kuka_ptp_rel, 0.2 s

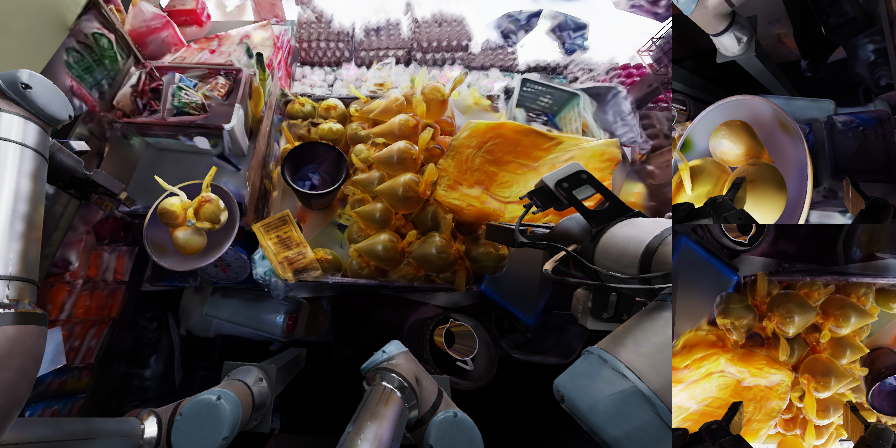R joints 44 -127 110 -94 -69 -42, 375 -314 422, 50 0 -87, 0 100 0, 88. L joints 113 -72 71 -69 -100 30, 448 537 295, -24 -29 -93, 3 95 -31, 87. Camera 212 -31 817, 37 5 -93, 5 -100 -4

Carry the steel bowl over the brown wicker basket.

L: PTP_REL {A1 -0.02, A2 -0.10, A3 0.11, A4 0.01, A5 -0.16, A6 -0.07}
